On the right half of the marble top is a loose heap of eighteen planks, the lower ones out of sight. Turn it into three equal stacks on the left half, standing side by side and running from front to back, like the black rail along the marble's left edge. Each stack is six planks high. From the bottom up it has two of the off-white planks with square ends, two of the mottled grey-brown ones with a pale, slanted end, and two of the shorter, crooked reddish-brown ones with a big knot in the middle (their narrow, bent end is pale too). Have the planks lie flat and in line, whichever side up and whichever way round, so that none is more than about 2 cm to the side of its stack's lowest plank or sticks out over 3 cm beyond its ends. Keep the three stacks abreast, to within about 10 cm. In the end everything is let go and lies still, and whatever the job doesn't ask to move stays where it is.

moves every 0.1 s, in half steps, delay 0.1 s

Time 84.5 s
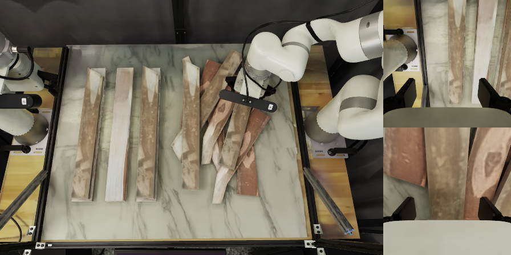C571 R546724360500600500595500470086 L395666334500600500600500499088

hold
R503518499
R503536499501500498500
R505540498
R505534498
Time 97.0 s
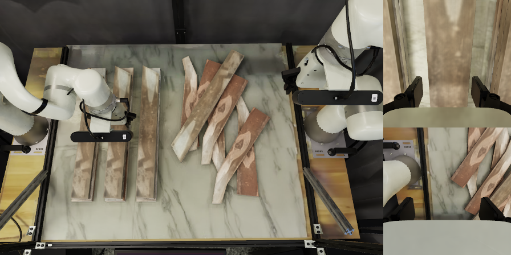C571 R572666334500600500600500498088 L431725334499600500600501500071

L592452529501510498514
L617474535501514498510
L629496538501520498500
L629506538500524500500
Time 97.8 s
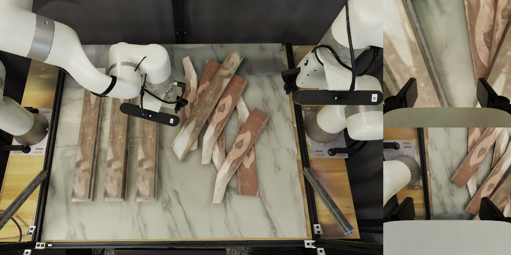C571 R572666334500600500600500498088 L477719348499600500595501469085

L635506540499522497500
L628508539499520497500
L622512539501516498500
L591520526501510498500
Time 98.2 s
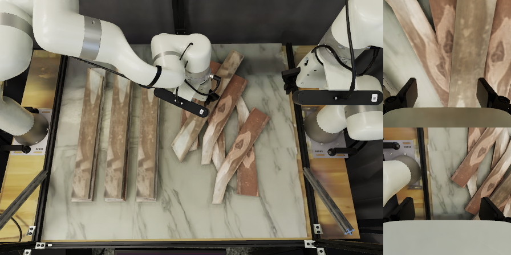C571 R572666334500600500600500498088 L499720355499600500589501454085

L555526518
L523516508
L507506505
hold
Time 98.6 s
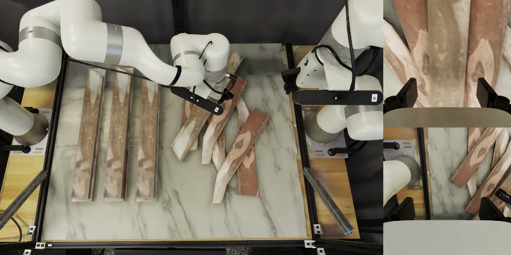C571 R572666334500600500600500498088 L512724359500600500587500450085

hold
hold
L499518502500502500500
L499536502
L496540501
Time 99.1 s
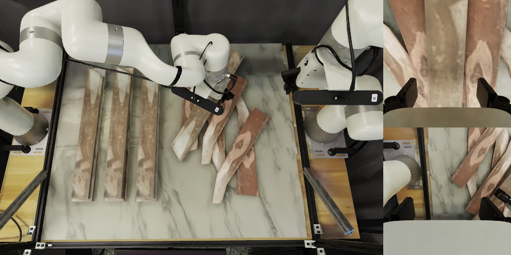C571 R572666334500600500600500498088 L513725359501600500586499450085

L496532501
L498520499
L498512499
L500506500500500500466
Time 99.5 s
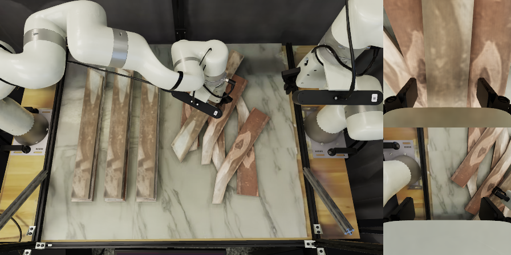C571 R572666334500600500600500498088 L513732359500600500586500450085

L500502500500500500466
L500502500500500500475
L500502500500500500491
L500502500500500500491
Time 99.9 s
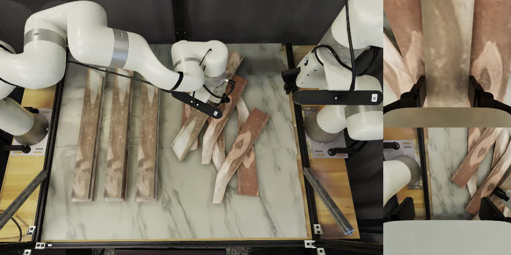C571 R572666334500600500600500498089 L513732359500600500586500450061

L500502500500500500491
L500482500
L500462500
L472438494501498498490
L443424488501494498490
L400450477500490500490
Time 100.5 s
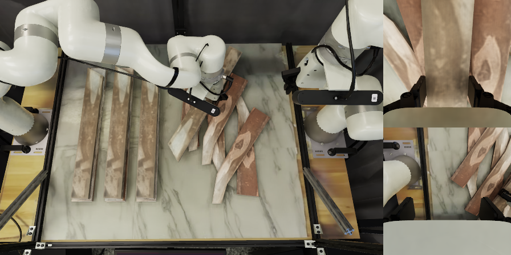C571 R572666334500600500600500498089 L508724358500600500587500451061

L375480470500486500490
L356496468499482502490
L358496468499480502490
L359496467499478502490
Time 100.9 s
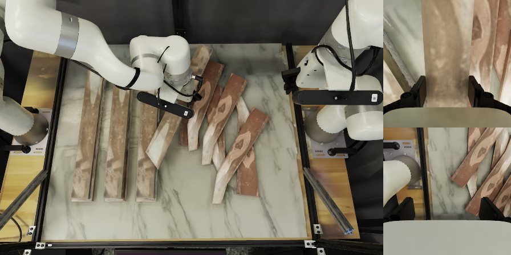C571 R572666334500600500600500498089 L483719353501600500593499463061

L363498468499478502490
L362496470499478502490
L363496468500476500490
L365496469500478500490
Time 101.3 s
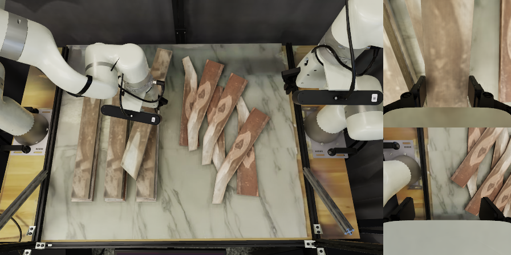C571 R572666334500600500600500498089 L459719347500600500598500478061

L364496470500480500490
L367496469500482500490
L367496469500486500490
L374502472501490498490
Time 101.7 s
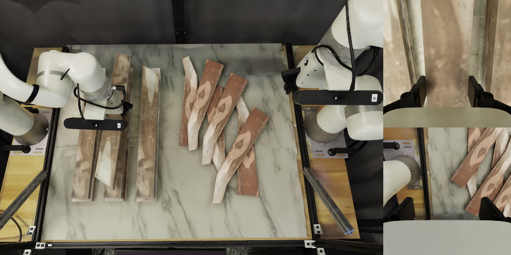C571 R572666334500600500600500498089 L426718340499600500600501496061

L380506472501494498490
L419518482
L463530491
L482520496
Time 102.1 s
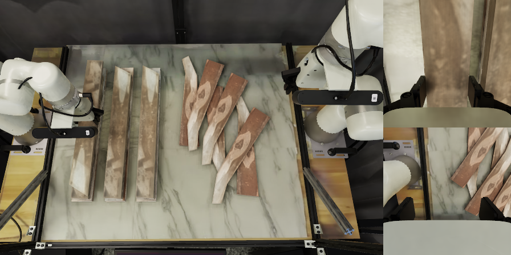C571 R572666334500600500600500498089 L407720335499600500600501500061

L492506499
hold
hold
hold
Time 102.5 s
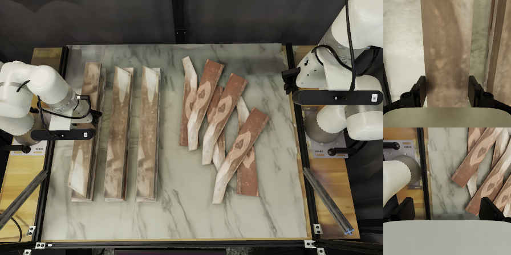C571 R572666334500600500600500498089 L404723335500600500600500500061

L502510501
L502522501
L496526499
L496522499
L498512499500500500514
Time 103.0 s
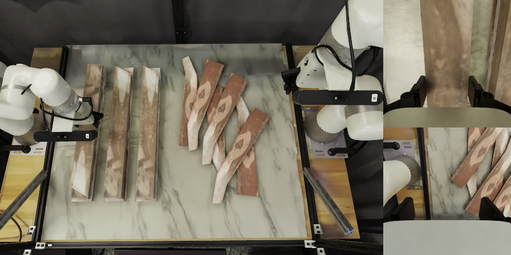C571 R572666334500600500600500498089 L405727335500600500600500500061

L498504499500500500512
L500500500500500500509
hold
L502480501
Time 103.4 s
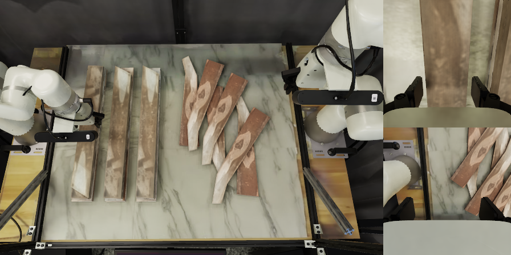C571 R572666334500600500600500498089 L405728335500600500600500500071

L504460501
L552450514501502496515
L592452529501504496515
L612476538500506500511
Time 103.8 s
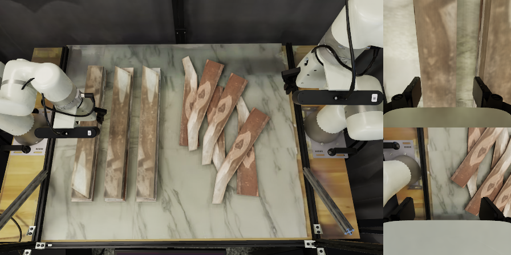C571 R572666334500600500600500498089 L411720337500600500600500499079

L623498542498508499500
L621508541499508502500
L623506542499510502500
L628506541500512500500
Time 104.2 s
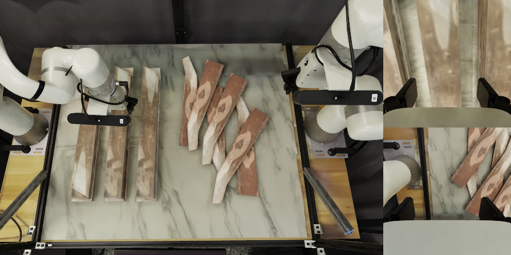C571 R572666334500600500600500498089 L436719345501600500600499491086

L629506542500510500500
L628506541500512500500
L629506544499512497500
L631506545499510497500
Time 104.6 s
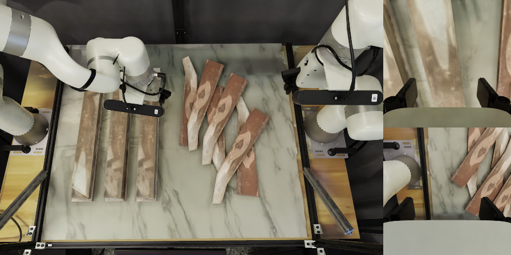C571 R572666334500600500600500498089 L463720354501600500598499481086

L631506545501510498500
L631506543501510498500
L631504543501510498500
L627512543501508498500
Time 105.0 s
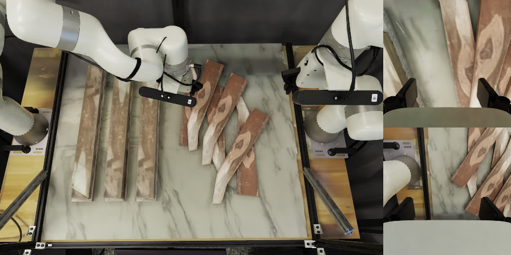C571 R572666334500600500600500498089 L489721363501600499596498473086

L621520541499506497500
L581530529
L545534516501502498500
L517522506
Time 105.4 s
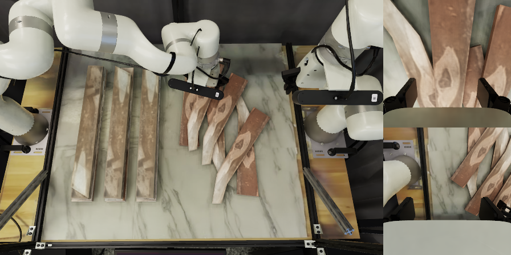C571 R572666334500600500600500498089 L508724369502600499595497469086

L506508502
hold
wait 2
L499516502
L500534500497500501500
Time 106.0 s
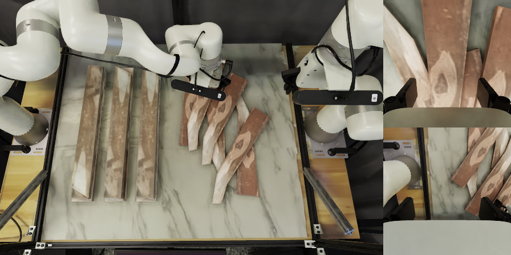C571 R572666334500600500600500498089 L510727370502600499595498469086

L496540501
L497534501
L498520499
L498514499
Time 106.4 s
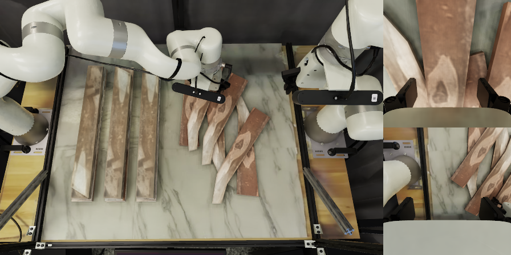C571 R572666334500600500600500498089 L510734370502600498595498469086

L500506500500500500466
L500502500500500500466
L498500499500500500475
L498500499500500500491
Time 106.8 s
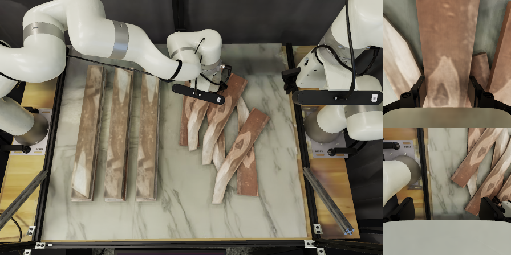C571 R572666334500600500600500498089 L510735370502600498595498469061

L500500500500500500491
L500500500500500500491
L500480500
L500462500
L484428496
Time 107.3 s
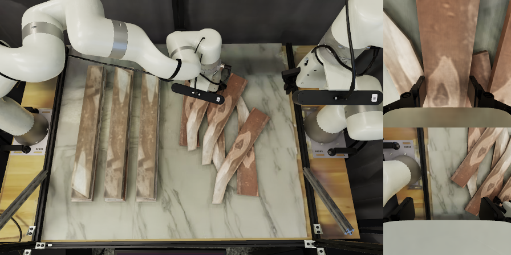C571 R572666334500600500600500498089 L510733370501600498595498469061

L467404492
L421430482501494498490
L382468475500490500490
L352494468500488506490
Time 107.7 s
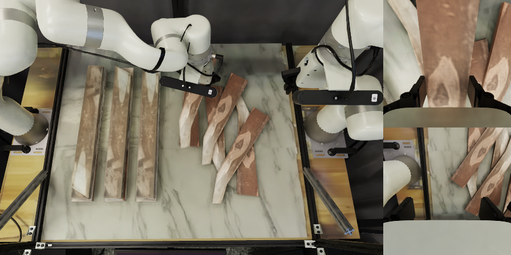C571 R572666334500600500600500498089 L503719368504600499595496470061

L356496468501486503490
L358496468499488502490
L359496467499488502490
L360496469501484503490
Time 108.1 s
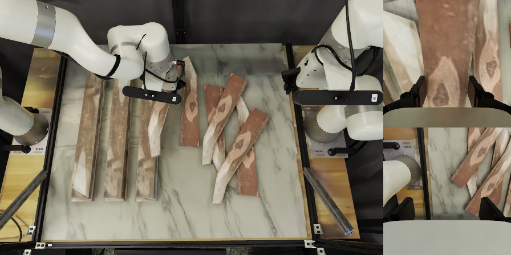C571 R572666334500600500600500498089 L470718361502600499598498481061

L358496468501484503490
L361496467500488500490
L363494468500488500490
L363494468501488503490
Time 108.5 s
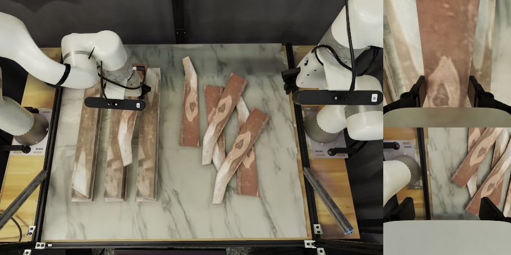C571 R572666334500600500600500498089 L445717355501600499600499491061

L365494469502490501490
L372500471501494498490
L378504473501496498490
L418518481
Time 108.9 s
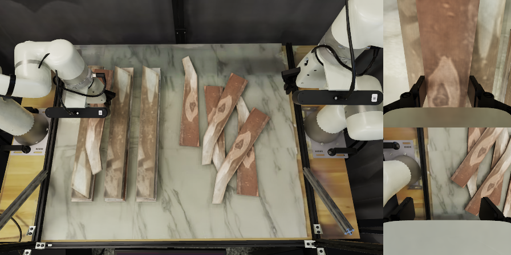C571 R572666334500600500600500498089 L413716348499600500600501499061

L459530490
L480522495
L492508497
L500500500
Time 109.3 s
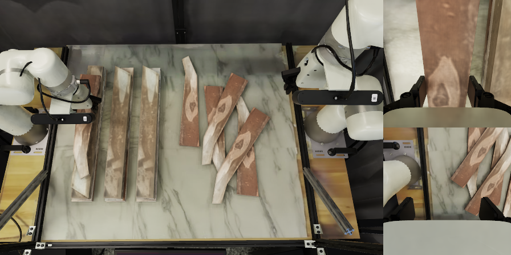C571 R572666334500600500600500498089 L404720346500600500600500500061

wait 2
L500512500
L500522500
L494526500
L496522499
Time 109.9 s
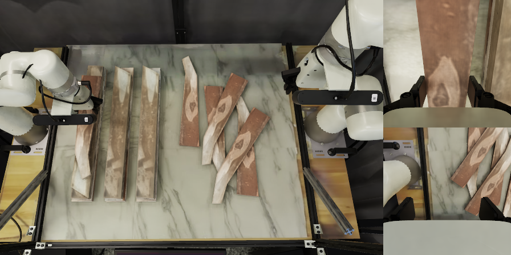C571 R572666334500600500600500498089 L405722346501600500600499500061

L498514499499500502514
L498506499499500502512
L498500499500500500509
hold
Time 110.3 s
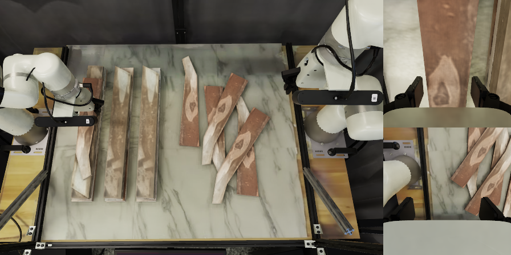C571 R572666334500600500600500498089 L404725346500600500600500500071

L502480501
L504460501
L554450511501500498510
L595454519501500498510
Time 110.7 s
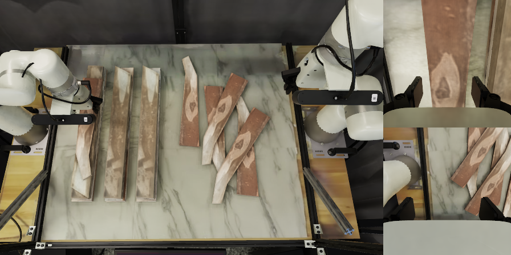C571 R572666334500600500600500498089 L404721346499600500600501500072

L615478522500500500507
L627498524
L627508524
L629508525497502501500
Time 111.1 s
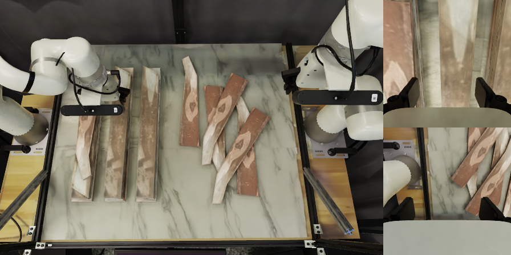C571 R572666334500600500600500498089 L430716351501600500600499500081

L631506526
L632506528
L633506526500502500500
L633506526
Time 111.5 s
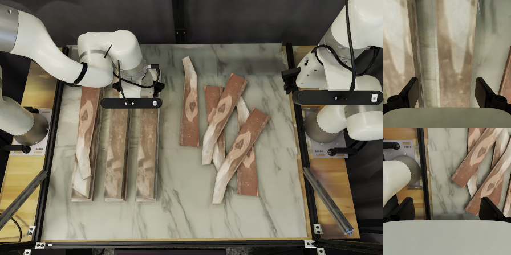C571 R572666334500600500600500498089 L457717357500600499600500499081

L633506526
L635506527
L623524525501502498500
L612544521
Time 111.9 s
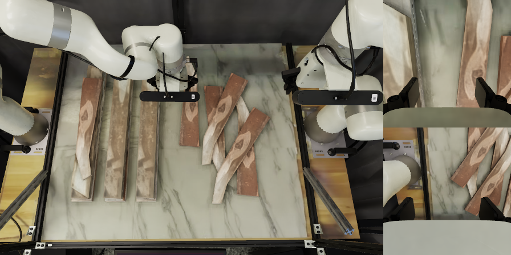C571 R572666334500600500600500498089 L484719362500600499600500498081

L562552511
L522550504
L502526501
L498508499
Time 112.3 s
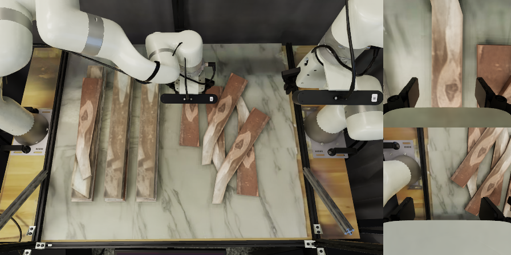C571 R572666334500600500600500498089 L496729364501600499600499497081

hold
hold
L500514500496500499489
L500530500494502500489
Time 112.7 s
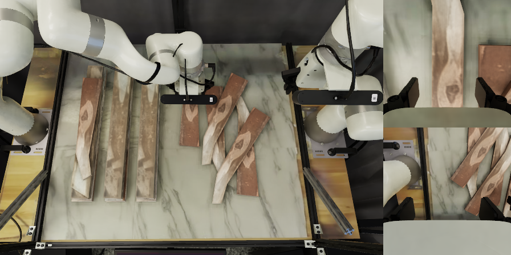C571 R572666334500600500600500498089 L496730364501600499600499497080

L495536502497500501491
L499530502
L498520499
L498514499
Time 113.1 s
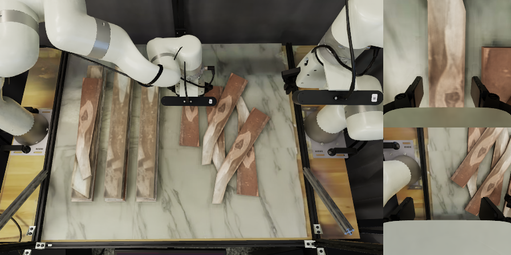C571 R572666334500600500600500498089 L496736364501600497600499497070

L498504499499500502477
L500500500499500502477
L502498501500500500484
L500500500500500500491
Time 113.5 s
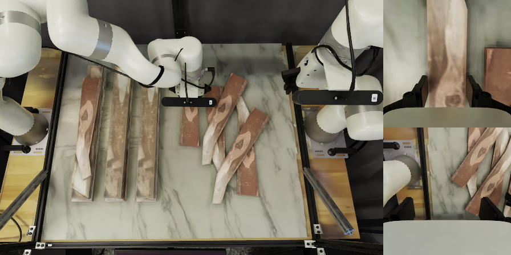C571 R572666334500600500600500498089 L495737364500600497600500497056

L500500500500500500491
L500500500500500500491
L500482500
L500464500
L502422501
L500392500
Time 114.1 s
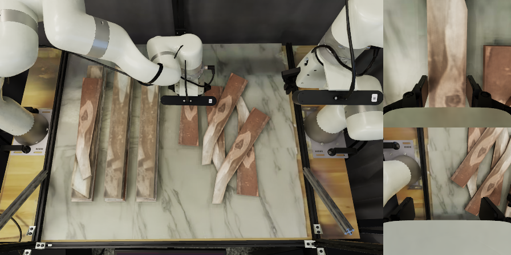C571 R572666334500600500600500498089 L494732364499600497600501497056

L462408480
L417442458
L383476441502498501490
L379492442
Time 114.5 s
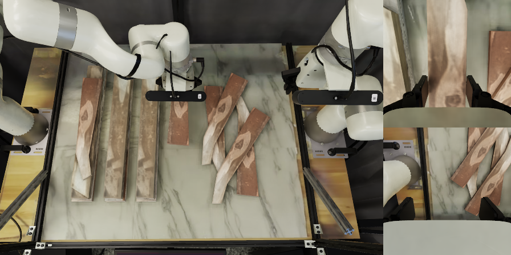C571 R572666334500600500600500498089 L484716358501600497600499498056

L372498442501500503490
L374498442503498503490
L379498442
L379498442502500501490
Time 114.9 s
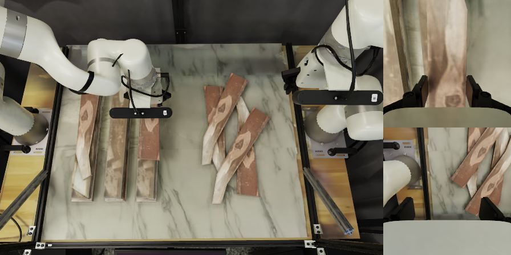C571 R572666334500600500600500498089 L458715346500600499600500500056

L382502445
L389506448
L425520467
L459532483
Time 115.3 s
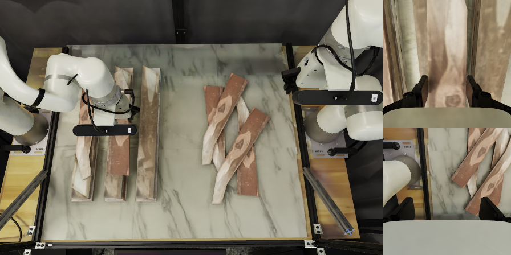C571 R572666334500600500600500498089 L437716335500600500600500500056

L481522493
L492506497
hold
hold
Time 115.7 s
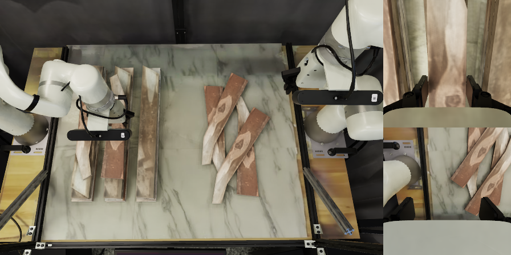C571 R572666334500600500600500498089 L432720333500600500600500500056

L502510501
L502522501
L496526499
L496524499
L498514499500498500514
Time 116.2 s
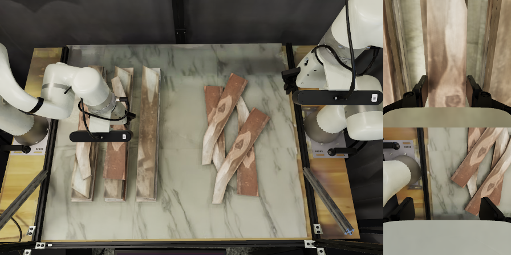C571 R572666334500600500600500498089 L432724333500600500600500500056

L497506501500498500512
L498502499500500500509
hold
L500480500
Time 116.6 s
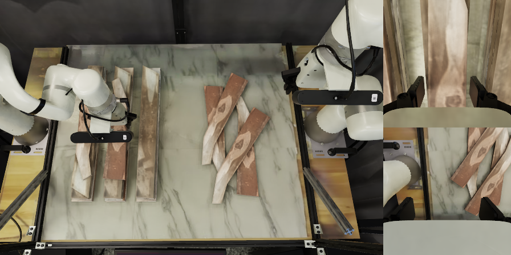C571 R572666334500600500600500498089 L432725333500600500600500500067

L502462501
L550452503501504498514
L588452508501508498514
L615474511501510498510
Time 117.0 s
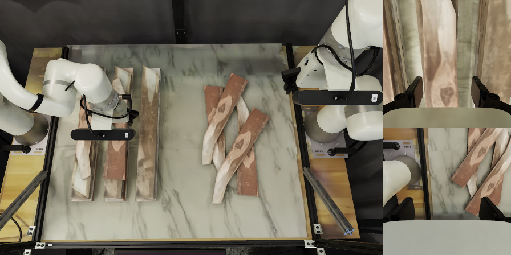C571 R572666334500600500600500498089 L438718334500600500600500498074

L628496512500514500500
L628508512499516502500
L629506512498516499500
L631506513498518499500
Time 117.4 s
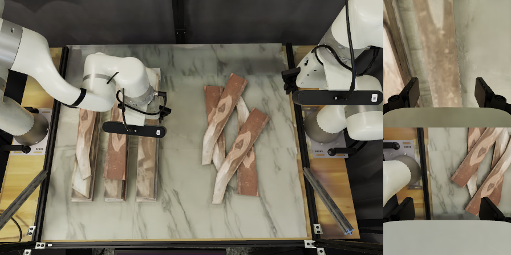C571 R572666334500600500600500498089 L460716336500600500599500488080

L631506513500520500500
L632506511501520498500
L634506512501520498500
L633506514501518498500
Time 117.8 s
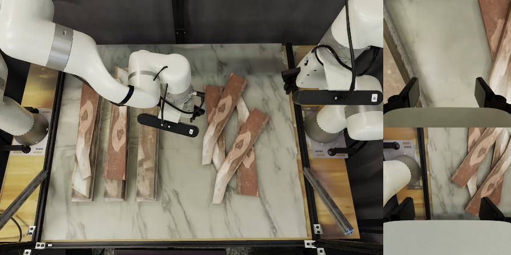C571 R572666334500600500600500498089 L487717338500600500596500472080

L633506514499516497500
L623522512499514497500
L617536512501512498500
L572544507501508498500
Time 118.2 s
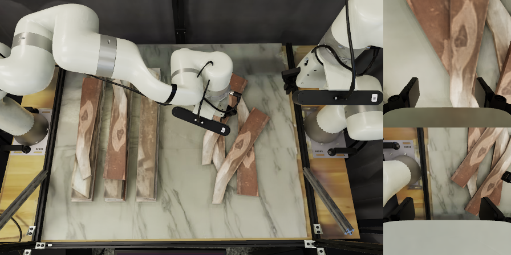C571 R572666334500600500600500498089 L515720340499600499591500459080

L537544505
L508524503
L501508503
hold
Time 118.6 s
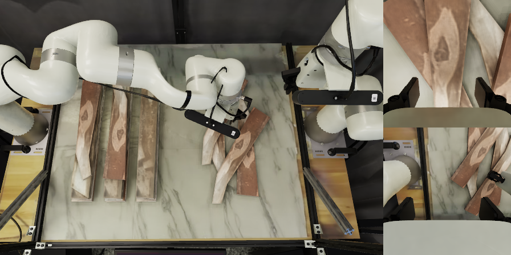C571 R572666334500600500600500498089 L522727341500600500590500456080

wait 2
L499516502
L499534502
L496540501
L496536501
